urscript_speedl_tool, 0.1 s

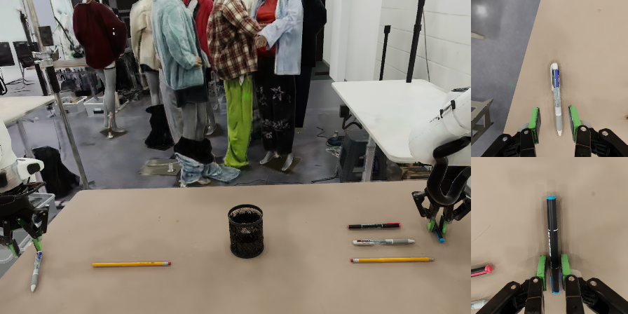R 469 540 684, 0 100 0, 96 1 -27, 16. L -511 495 614, 0 100 0, 93 0 37, 36. Camera 555, -3 43 90, 100 6 0

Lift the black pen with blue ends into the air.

speedl(in_tool([0.005, -0.008, -0.027, -0.01, 0.04, -0.03]), a=5) # right
rq_move(255) # right
speedl(in_tool([-0.021, 0.010, -0.002, 0.00, 0.00, 0.00]), a=5) # left
rq_move(139) # left
